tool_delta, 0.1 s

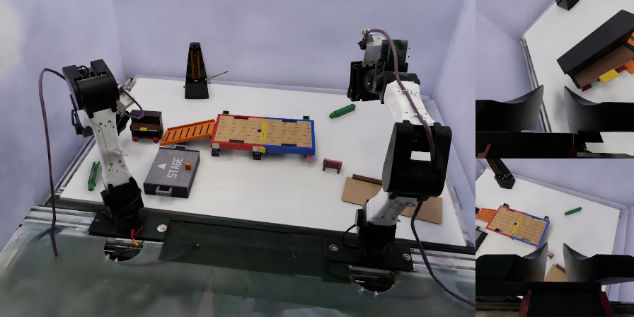R 325 603 1024, -20 42 89, 98 0 22, 33. L -386 802 1169, 35 35 87, 75 46 -48, 44. Camera 863, 0 63 77, 100 0 0

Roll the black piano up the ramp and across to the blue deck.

R500500500500500500501 L498498502500501503500
